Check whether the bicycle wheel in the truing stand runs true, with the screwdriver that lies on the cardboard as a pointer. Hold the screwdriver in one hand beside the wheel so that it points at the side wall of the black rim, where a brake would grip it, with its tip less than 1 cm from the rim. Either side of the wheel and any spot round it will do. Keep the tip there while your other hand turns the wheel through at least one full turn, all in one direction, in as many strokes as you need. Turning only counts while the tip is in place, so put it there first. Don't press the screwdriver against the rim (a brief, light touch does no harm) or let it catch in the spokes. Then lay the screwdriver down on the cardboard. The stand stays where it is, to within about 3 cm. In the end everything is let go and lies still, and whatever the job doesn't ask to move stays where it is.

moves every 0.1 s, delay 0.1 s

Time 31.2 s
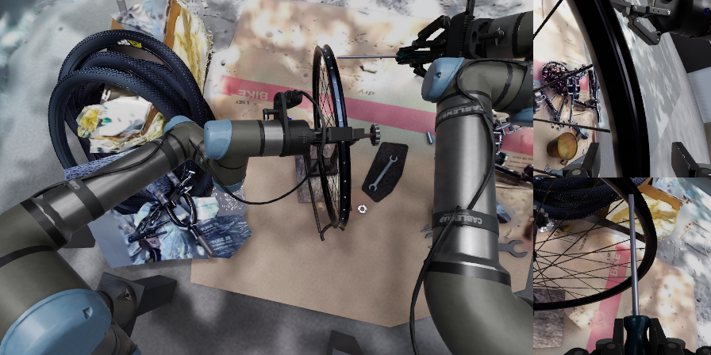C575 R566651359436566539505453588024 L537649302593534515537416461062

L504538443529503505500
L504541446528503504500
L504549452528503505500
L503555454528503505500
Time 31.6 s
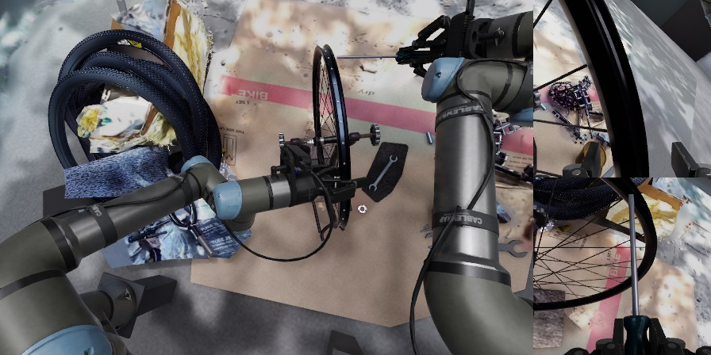C575 R566651359436566539505453588024 L538662282592532524539438432062

L502560461528502505500
L501562464528502505500
L501565472528501506500
L501567475529501506500
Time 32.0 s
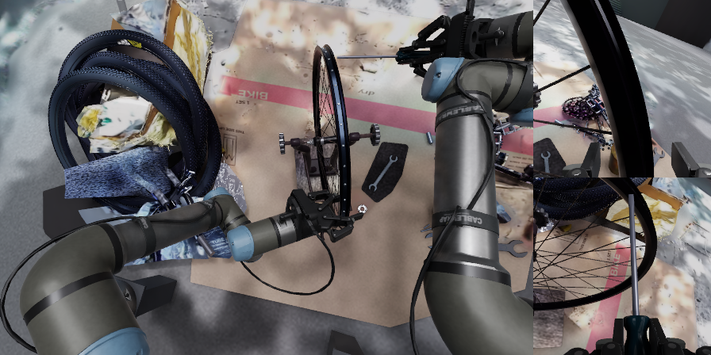C575 R566651359436566539505453588024 L539683269591527532540468414062

L500564483526501506500
L500560488524501505500
L500549495519500505500
L500542497517500504500
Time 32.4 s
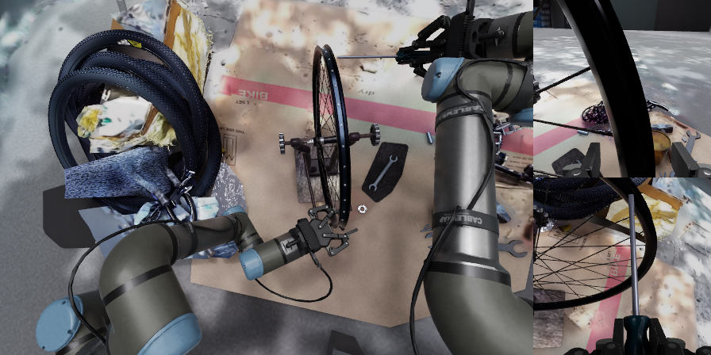C575 R566651359436566539505453588024 L539704264590521539540499408062

L498529499511500503500
L496522498508500502500
L488510497503500501500
L481505495
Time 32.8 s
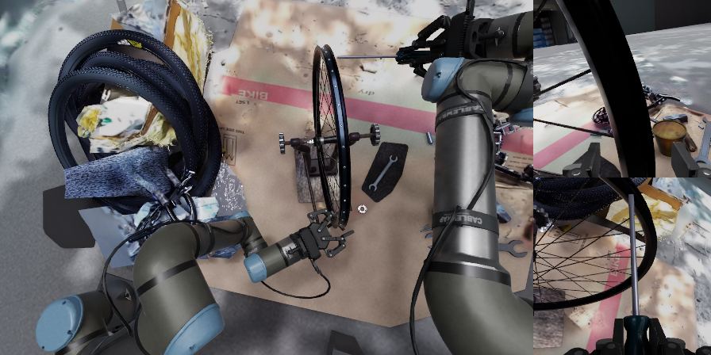C575 R566651359436566539505453588024 L538712264589519542540511409062

L477495494497500500500
L479487495495500499500
L488466499487500497500
L494451502480500496500
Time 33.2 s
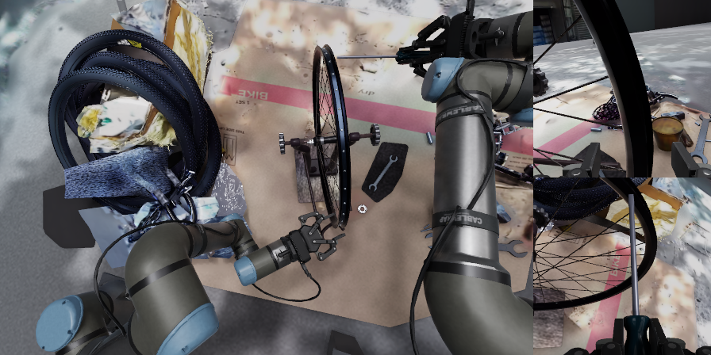C575 R566651359436566539505453588024 L531708262589521540540505408062

L499432511471499494500
L498426517468498494500
L498424529466498493500
L497426534466498494500
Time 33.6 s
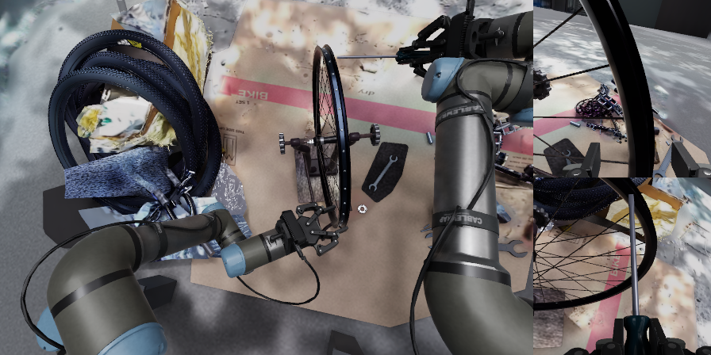C575 R566651359436566539505453588024 L531682267591528532540467414062

L496433544466497494500
L496435549466497494500
L495443558466496494500
L495447563466497494500
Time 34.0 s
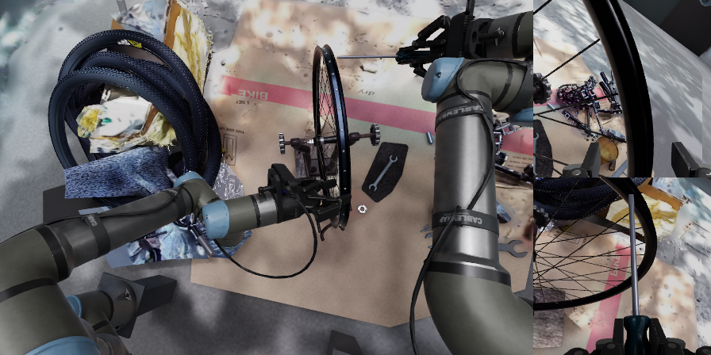C575 R566651359436566539505453588024 L530658284592533522539432438062

L494457569466496495500
L494463573466496496500
L494474576466495496500
L494482579465496497500
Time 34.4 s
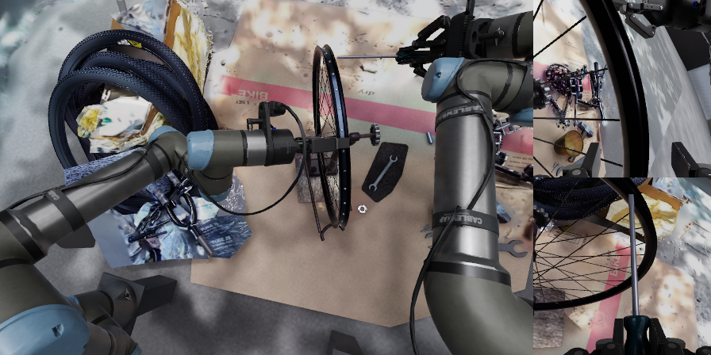C575 R566651359436566539505453588024 L528643310593535512537411474062

L494493574468496497500
L494498567472497498500
L498505549480497499500
L501505535485498499500
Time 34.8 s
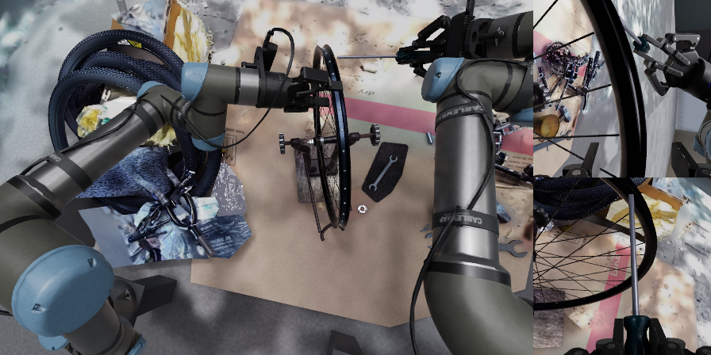C575 R566651359436566539505453588024 L526640335594535503534407511062

L502506516493499500500
L500504508497499500500
L499504501
L500503501
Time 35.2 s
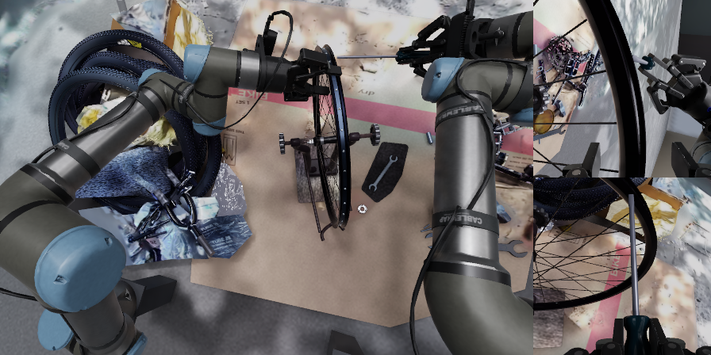C575 R566651359436566539505453588024 L527641338594535502534407515062

L500502500
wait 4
L506503500
L513504500
L519504500
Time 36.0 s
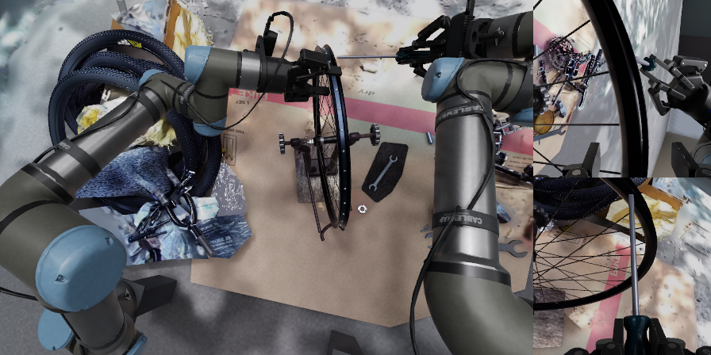C575 R566651359436566539505453588024 L528642338594535502534407515062

L519503500
L515501492504501500500
L511500484507501500500
L506499466514502501500
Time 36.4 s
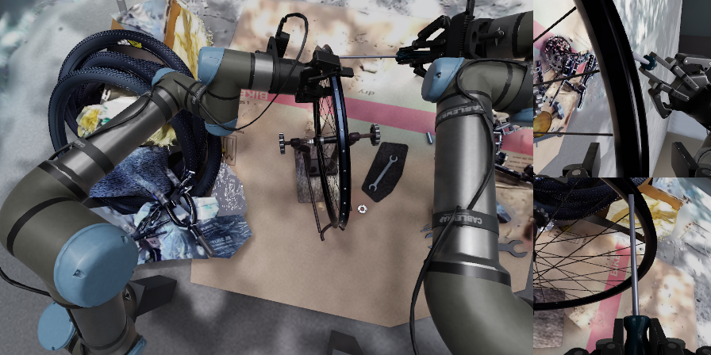C575 R566651359436566539505453588024 L534644336594535503534407512062

L505497455519503501500
L505501441525504502500
L505505438528504502500
L505512434529503503500
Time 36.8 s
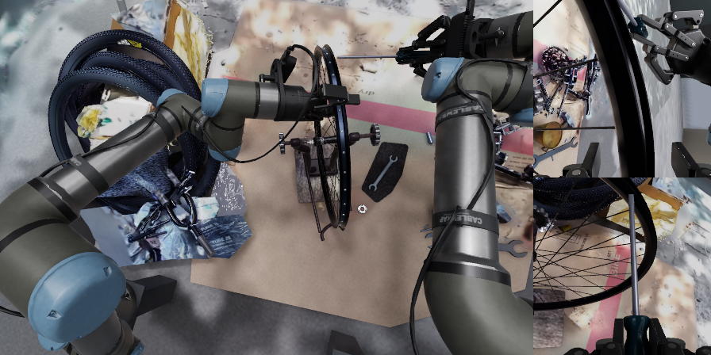C575 R566651359436566539505453588024 L536645317593535509536408485062

L504516436529503503500
L504524439528503503500
L504528441528504503500
L504535445528504504500
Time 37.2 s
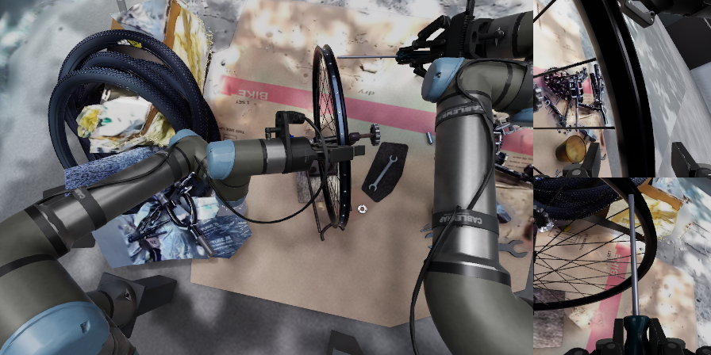C575 R566651359436566539505453588024 L537653295592534518538421452062

L504539447529503505500
L503547453528502505500
L503551456528502505500
L503555463528503505500
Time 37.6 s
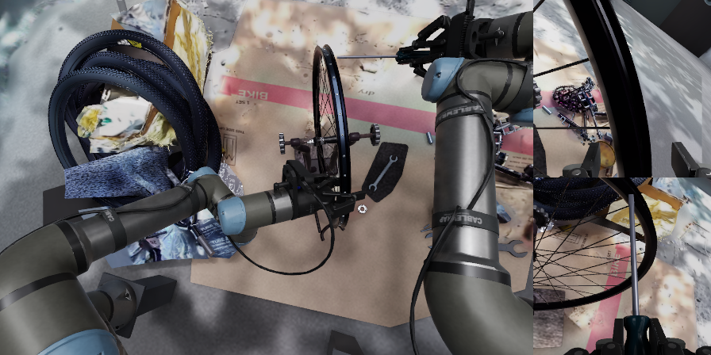C575 R566651359436566539505453588024 L538669277591531527540445426062

L503558466528503505500
L502561472528502505500
L501563476528501505500
L500560484526501505500
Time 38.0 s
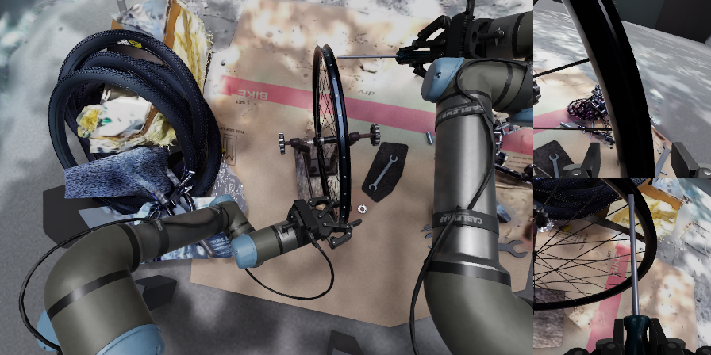C575 R566651359436566539505453588024 L539690266590526534540478411062

L501556489524501505500
L500546495519500504500
L501539497517500504500
L499526500511500502500
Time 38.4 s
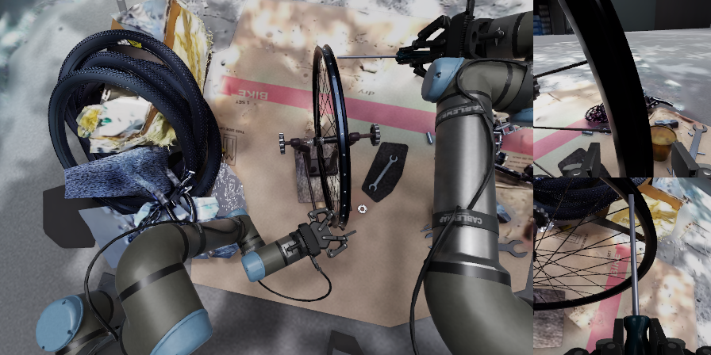C575 R566651359436566539505453588024 L539708264589521540540504409062

L498518499508500502500
L489507497503500500500
L482501495
L478492494498500499500
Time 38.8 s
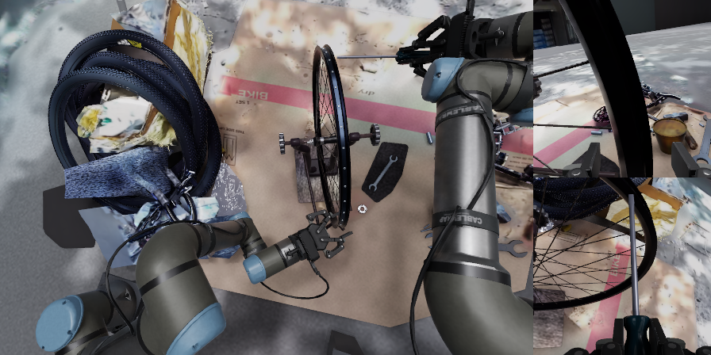C575 R566651359436566539505453588024 L534713262589519541540510409062

L480483496495500499500
L488462500486500497500
L495446504479500496500
L500426513470499494500
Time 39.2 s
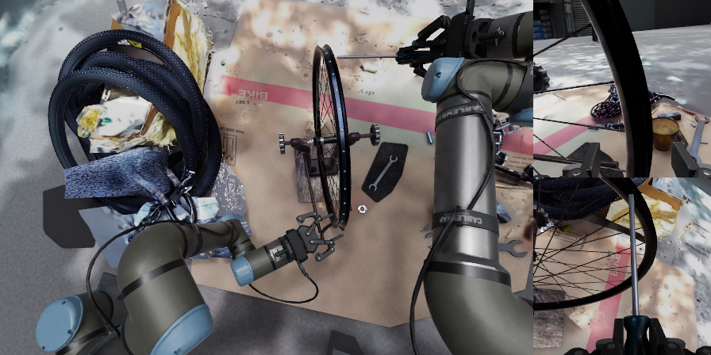C575 R566651359436566539505453588024 L530702262590523538540496408062

L500420520467499493500
L498418532464498493500
L497422538465498493500
L496428549465497494500
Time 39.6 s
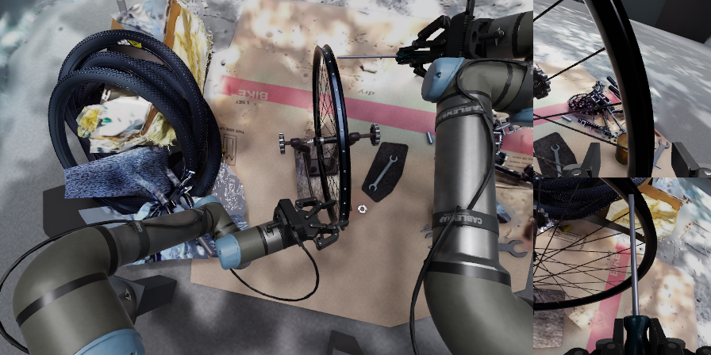C575 R566651359436566539505453588024 L530671273591531527540450423062

L497431555465497493500
L496439563465496494500
L495445567465496494500
L494455574465496495500
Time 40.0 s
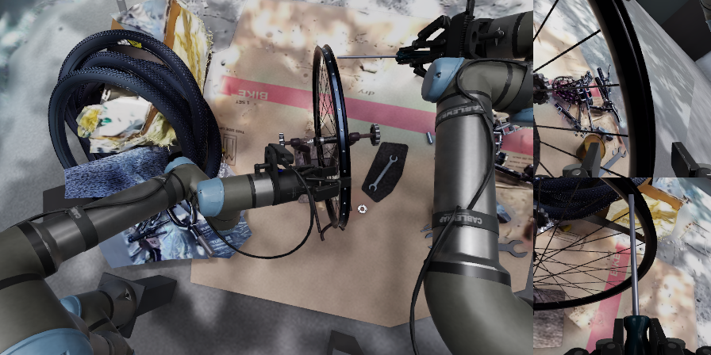C575 R566651359436566539505453588024 L529653293592534518538422450062

L494462578464496495500
L494475574467496496500
L494484568471496497500
L497494550479497498500
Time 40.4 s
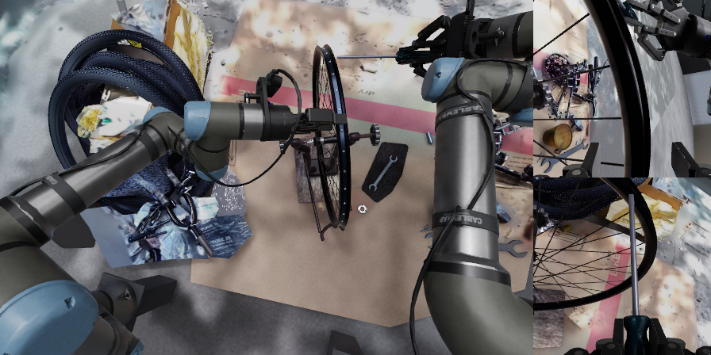C575 R566651359436566539505453588024 L527642319593535508536407489062

L501497537485498499500
L502500517493499500500
L501499509
hold
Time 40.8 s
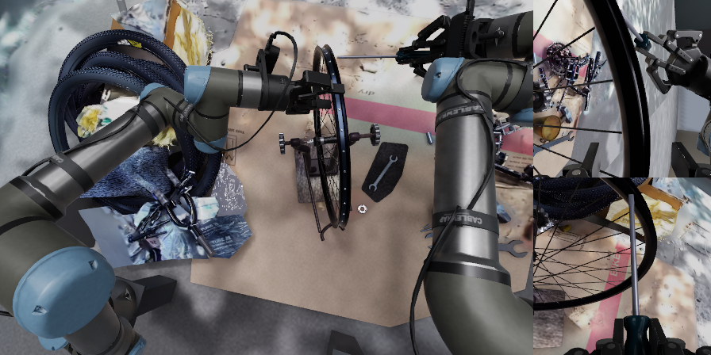C575 R566651359436566539505453588024 L527642328593535505535406501062

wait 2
L501499497501500500500
L503500494503500500500
L508500495
L512500497
L516501500
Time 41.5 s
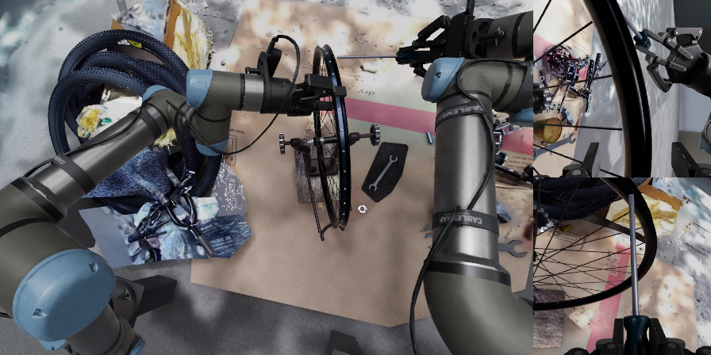C575 R566651359436566539505453588024 L530641327593535506535406499062

L518504500
L515503492504501500500
L511503483507501500500
L506506465515502501500
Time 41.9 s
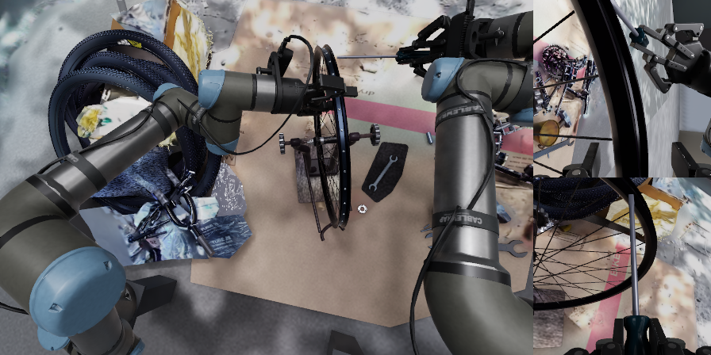C575 R566651359436566539505453588024 L535643325593535507535407495062

L505506453520503502500
L505513440526504503500
L505517438528504503500
L505525436529503503500
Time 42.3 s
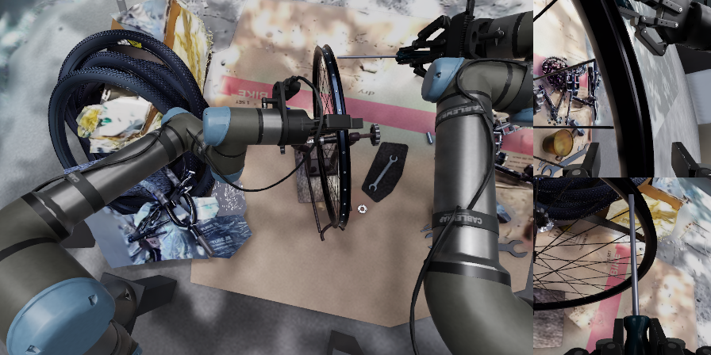C575 R566651359436566539505453588024 L537649303593535514538415463062

L504529439529503504500
L504537443529503504500
L504541446529503504500
L504548451529503504500
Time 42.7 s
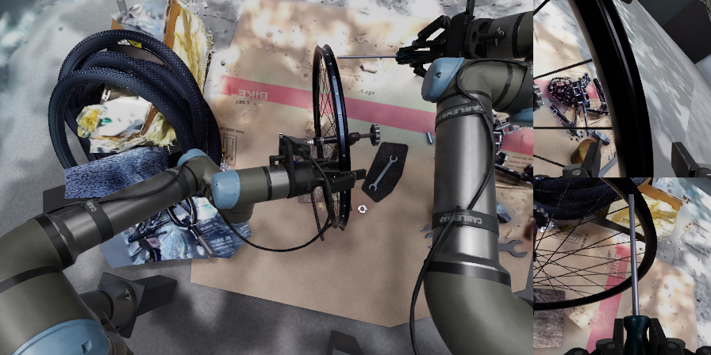C575 R566651359436566539505453588024 L538660285592532522539433437062

L503553454529503505500
L502558461529502506500
L502561465529502506500
L502564473528502506500
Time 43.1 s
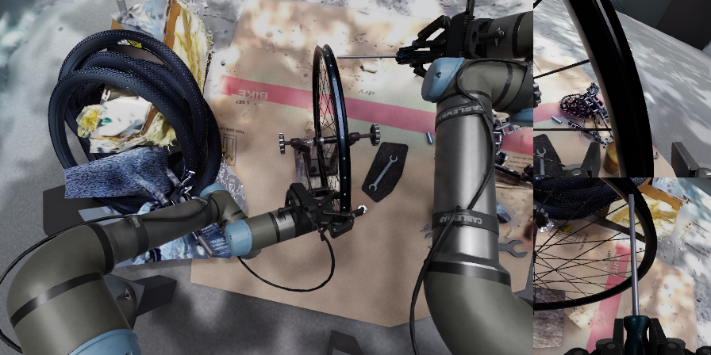C575 R566651359436566539505453588024 L539680271591528531540463416062

L501566477529502506500
L500563485527501505500
L500558489525500505500
L500547496520500504500
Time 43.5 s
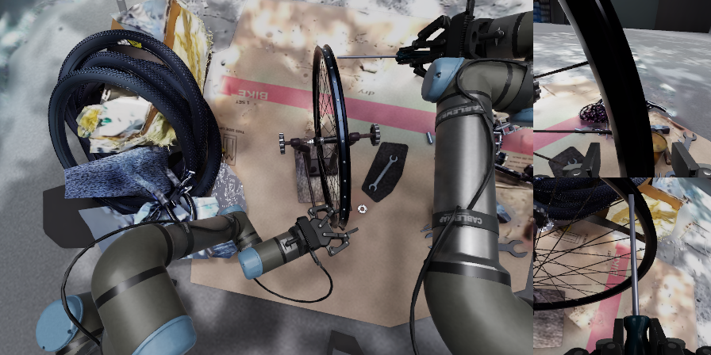C575 R566651359436566539505453588024 L539702264590522539540496409062

L500541498516500504500
L499527500511501502500
L497519499508500502500
L489507497504500501500
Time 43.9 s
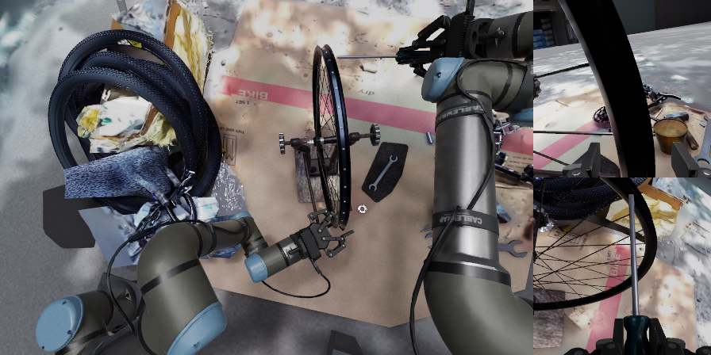C575 R566651359436566539505453588024 L539714264589519542540513409062

L481502495
L478499493
L480496495
L489497498
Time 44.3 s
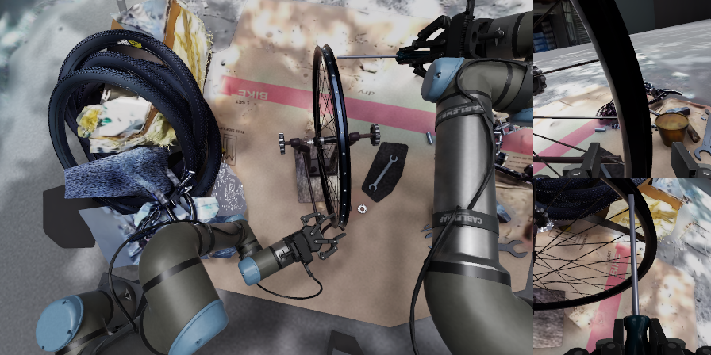C575 R566651359436566539505453588024 L532715262589519542540514409062

L495497500
L500498501
L500498500
L500498500
L500498500
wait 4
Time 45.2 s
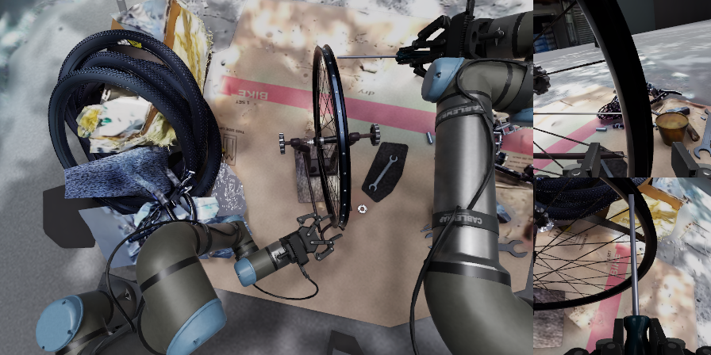C575 R566651359436566539505453588024 L531714262589519542540514409062

R508501497 L493496498
R516502495 L486492496
R530509481499502500490 L476483494
R539515470498504500490 L471476493
R542525453495509501490 L469468492
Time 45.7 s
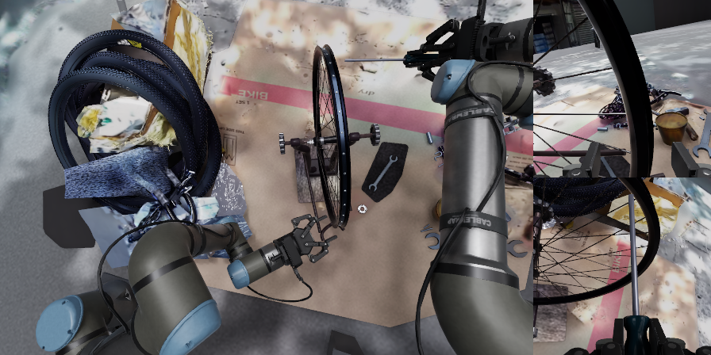C575 R575655353436567539507455589024 L523709260589519542540514409062

R539529447493513502490 L471466493
R532537440491515503490 L475463494
R528538440491514502490 L477463494
R523541440492512502490 L482467495
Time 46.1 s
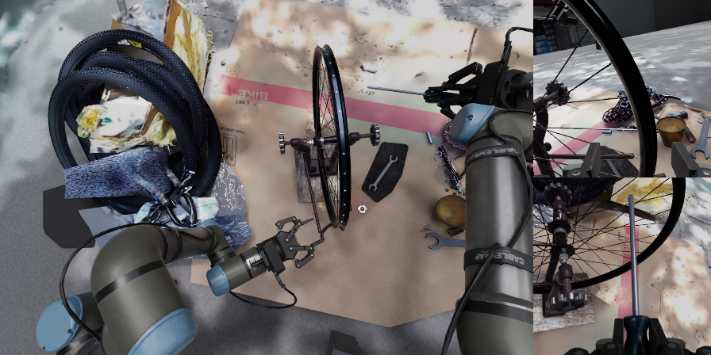C575 R587668333441569542523464591024 L514696257589518542540514409062

R521542440493512502490 L485472496
R518545441493512502490 L490480498
R516546441493512501490 L493485499
R514548442493511501490 L497493500
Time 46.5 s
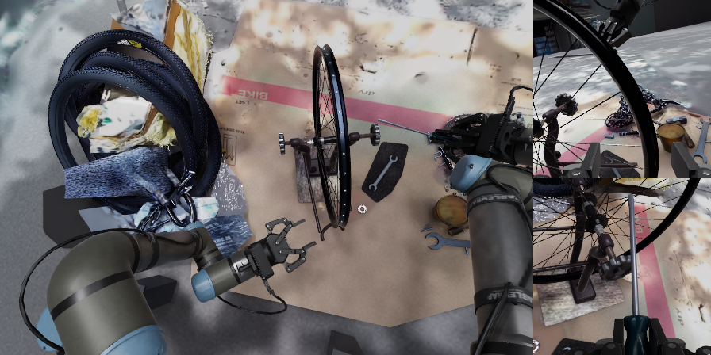C575 R594684312446572544537474589024 L509688256589518542540514409062

R513550442493511502490 L499498500
R511551444493511502490
R510552445493511502490
R509554447494511501490
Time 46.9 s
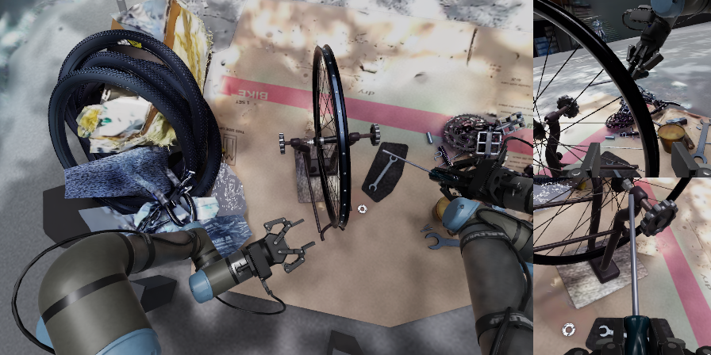C575 R598705289451575544551483585024 L509687256589518542540514409062

R508556447493511502490
R507560449493512502490
R506561450492512502490
R505563453492512502490
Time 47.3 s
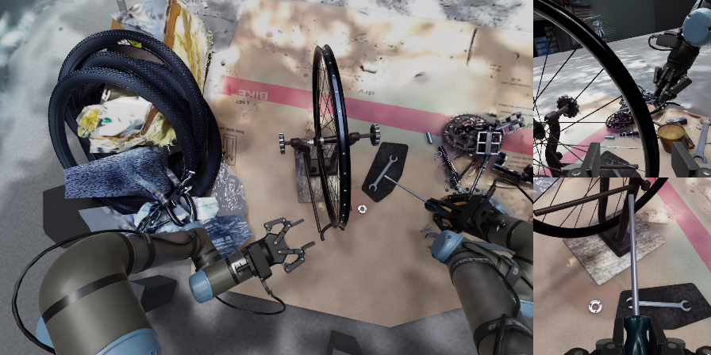C575 R600724272455577545561491578024 L509687256589518542540514409062

R504563454492512502490
R503566457492513502490
R502567458492514502490
R501570463491514503490
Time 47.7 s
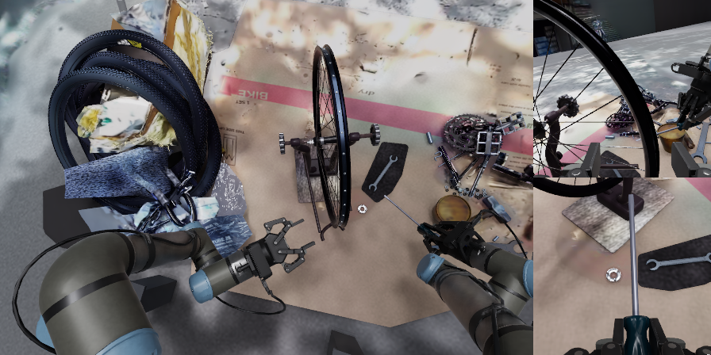C575 R601747257460581543573500568024 L509687256589519542540514409062

R501571465491514503490
R500573471494509502490
R499574473497504500490
R498569481
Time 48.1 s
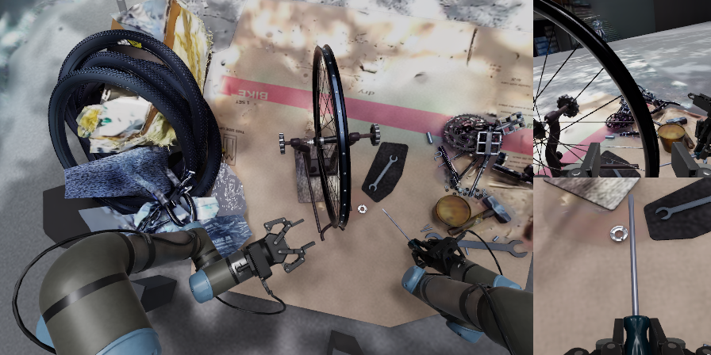C575 R601773245463583542581507558024 L509687256589519542540514409062

R498562486
R499549493
R499541496
R500528499
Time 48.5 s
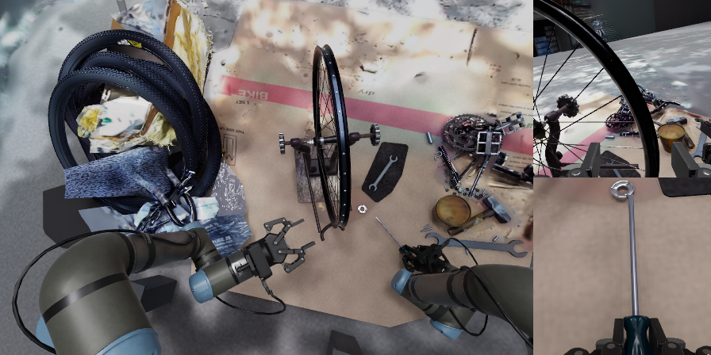C575 R600793242464584541581506558024 L509687256589519542540514409062

R500521499
R500511500
R500507499
R500503500
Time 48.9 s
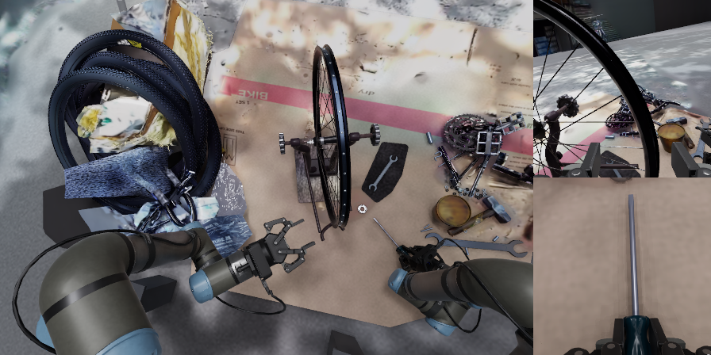C575 R600798242464584541581506558024 L509687256589519542540514409062

R500502500
hold
hold
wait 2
R501500500500500500526
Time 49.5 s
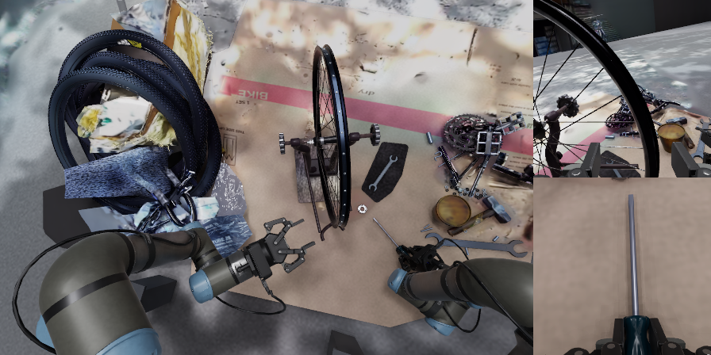C575 R600799242464584541581506558024 L509687256589519542540514409062

R500500500500500500526
R500500500500500500526
R500500500500500500519
R500495499500500500517
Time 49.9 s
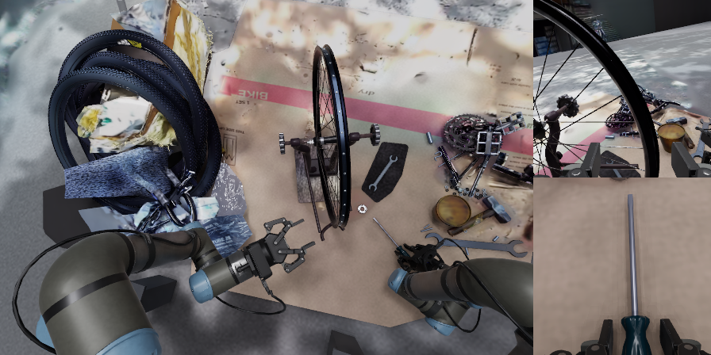C575 R600799242464583541581506558050 L509687256589519542540514409062

R500490499500500500509
R502476498500500500509
R505467497
R509458492
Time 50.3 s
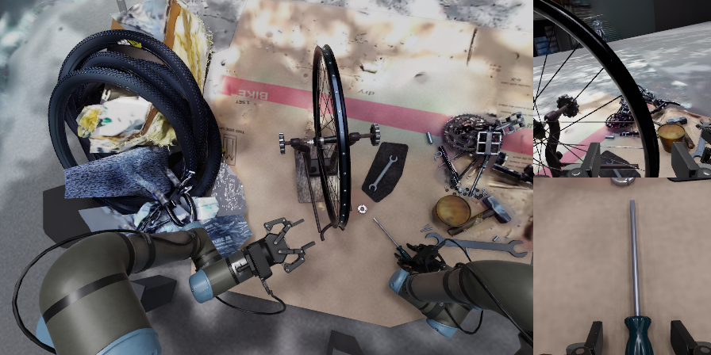C575 R601792241463584541581507558060 L509687256589519542540514409062

R512456488
R517456483
R519458481
R519466481
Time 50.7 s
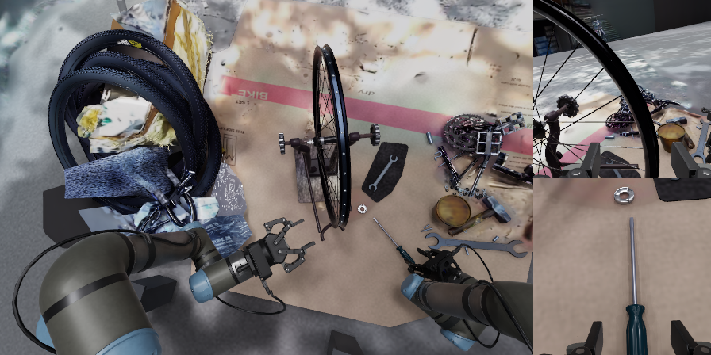C575 R606778235463584541581507558060 L509687256589519542540514409062

R516473483
R512482488
R510486491
R505492496
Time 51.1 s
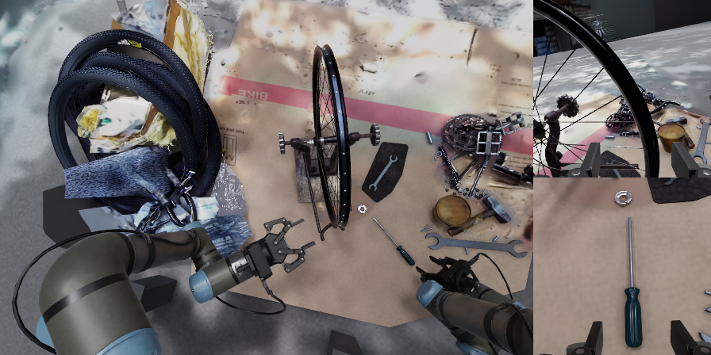C575 R611770230463584541581507558060 L509687256589519542540514409062

R503496498
hold
hold
hold
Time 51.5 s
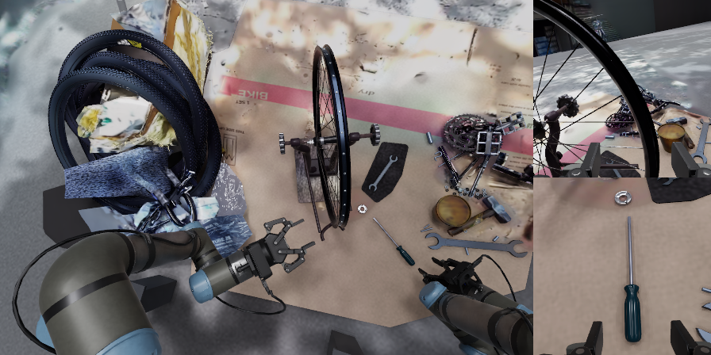C575 R611769229463584541581507558060 L509687256589519542540514409062

hold
hold
hold
hold
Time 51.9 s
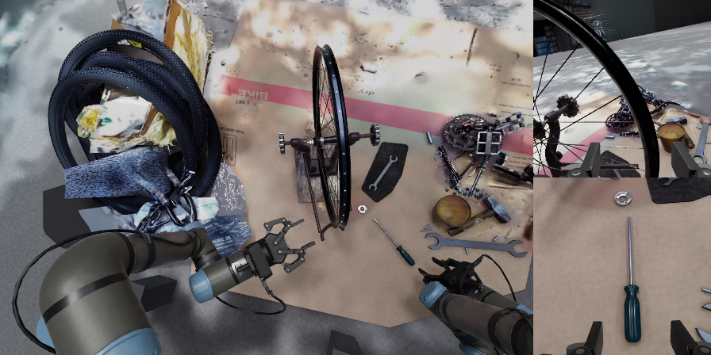C575 R611769229464584541581507558060 L509687256589519542540514409062

hold
hold
hold
hold
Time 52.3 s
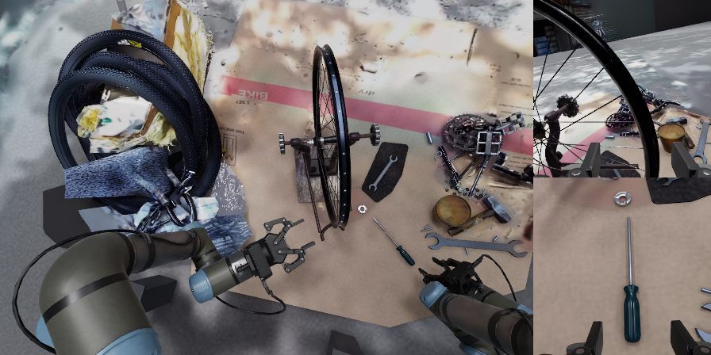C575 R611769229464584541581507558060 L509687256589519542540514409062

hold
hold
hold
hold
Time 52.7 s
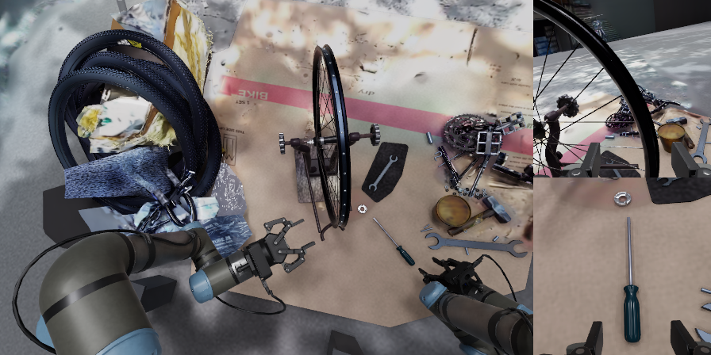C575 R611769229464584541581507558060 L509687256589519542540514409062

done
